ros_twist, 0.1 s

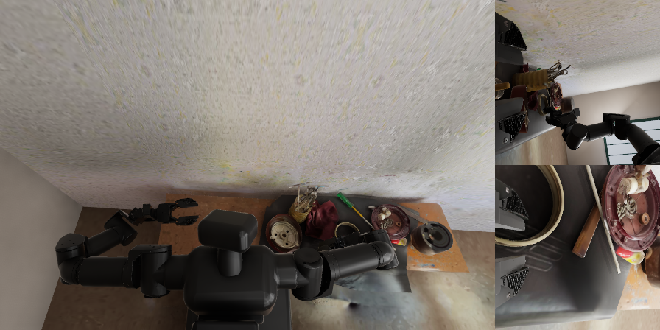R 197 -584 23, 15 -69 -71, -98 -21 0, 32. L 289 177 295, 11 -99 -5, -98 -10 -17, 41. Camera -125 -49 1398, 51 0 -86, 0 -100 0

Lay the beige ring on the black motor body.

right_twist: {linear: {x: 0.006, y: 0.004, z: -0.016}, angular: {x: 0.00, y: 0.00, z: 0.00}}
right_gripper: {position: 0.029}
left_twist: {linear: {x: 0.000, y: 0.000, z: 0.000}, angular: {x: 0.00, y: 0.00, z: 0.00}}
left_gripper: {position: 0.042}
